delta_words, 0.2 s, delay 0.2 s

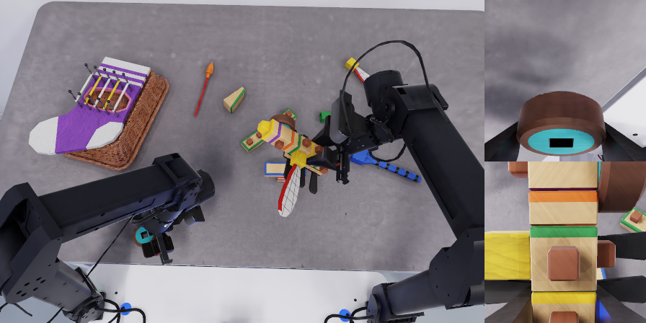R 135 657 297, -71 71 -1, 17 19 97, 31. L -211 773 159, -46 87 -18, 36 0 -93, 51. Camera 824, 0 92 39, 100 0 0

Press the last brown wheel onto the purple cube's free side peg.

R right 0 tipaway 0 close 16 L right 3 up 3 ccw 1 tipright 1 close 15
